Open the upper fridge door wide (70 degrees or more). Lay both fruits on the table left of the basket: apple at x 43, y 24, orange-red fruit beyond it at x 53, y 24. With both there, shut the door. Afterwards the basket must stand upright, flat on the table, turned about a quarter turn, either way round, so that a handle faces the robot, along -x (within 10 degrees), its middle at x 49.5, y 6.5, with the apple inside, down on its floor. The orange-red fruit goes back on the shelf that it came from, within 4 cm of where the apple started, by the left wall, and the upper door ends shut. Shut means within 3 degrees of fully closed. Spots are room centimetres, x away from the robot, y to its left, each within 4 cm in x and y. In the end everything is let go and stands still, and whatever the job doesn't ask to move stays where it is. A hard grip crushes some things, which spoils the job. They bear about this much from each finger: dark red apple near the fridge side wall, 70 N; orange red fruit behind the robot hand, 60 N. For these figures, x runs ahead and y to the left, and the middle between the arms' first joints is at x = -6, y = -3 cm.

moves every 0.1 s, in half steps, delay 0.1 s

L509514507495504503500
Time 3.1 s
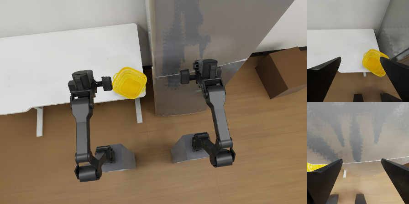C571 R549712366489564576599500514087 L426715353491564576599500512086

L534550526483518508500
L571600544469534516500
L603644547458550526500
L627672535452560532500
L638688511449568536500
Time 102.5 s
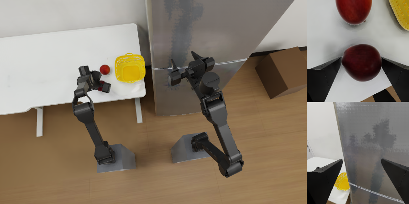C571 R527671358460508591591499541086 L411801380514593535596497471081

L500500500500500500491
L500500500500500500491
L500500500500500500491
L500500500500500500495
L500500500500500500491
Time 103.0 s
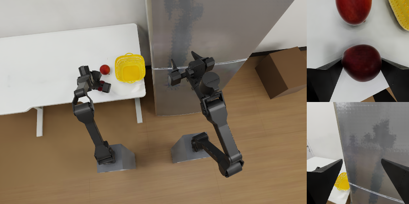C571 R527671358460508591591499541086 L411801380514593535596497471070

L501500498500500500495
L500500500501500498495
L504456501500500500495
L507410504500500500505
L508386508
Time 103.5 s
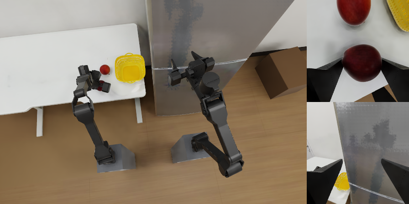C571 R527671358460508591591499541086 L411796380514593535596496471069

L508386508
L538410519500508500500
L569430536502518501500
L587442545502522501500
L586446542500522500500
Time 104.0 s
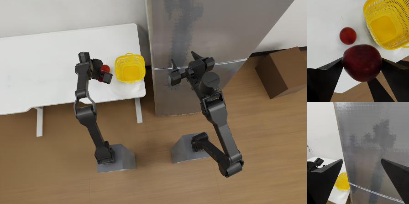C571 R527671358460508591591499541086 L421773386516593534593497464069

L582442541500522500500
L583442544500522500500
L551464526500514500500
L515488506
L496502499
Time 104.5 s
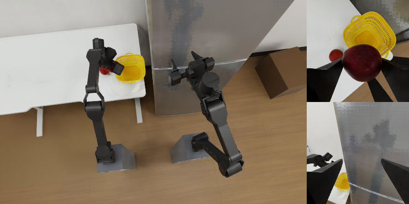C571 R527671358460508591591499541086 L438762395522593531586496450069

hold
hold
hold
hold
hold
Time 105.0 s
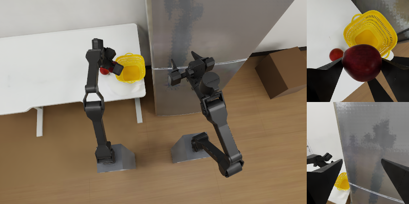C571 R527671358460508591591499541086 L438763395522593531586496450069

L511516511500502500500
L542560536500510500500
L582610558500516500500
L604644560500520500500
L601638547500520500500
L567598527500514500500
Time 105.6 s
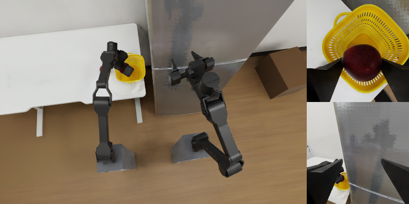C571 R527671358460508591591499541086 L454786404525593528580497440069

L526540509
L505506504
L498498501
hold
hold
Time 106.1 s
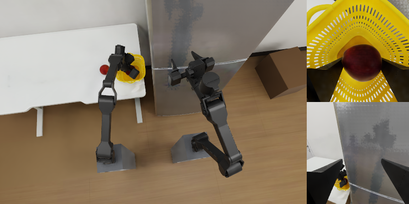C571 R527671358460508591591499541086 L459794406526593527577496437069

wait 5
L499504502
L500508500
L500508500
L500510500
L498510499
L501512498
L500514500
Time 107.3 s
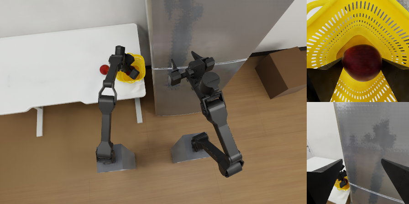C571 R527671358460508591591499541086 L459796406526593527577496437069

L500512500
L498512499
L500510500
L500510500
L500510500
